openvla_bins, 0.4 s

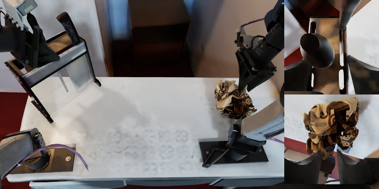R 323 -27 630, -27 59 76, 95 5 30, 30. L -261 -125 553, 58 -26 77, 74 55 -38, 72. Camera 653, 3 -57 -82

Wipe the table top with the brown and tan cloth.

172 142 121 128 138 136 0 128 128 128 128 128 128 171
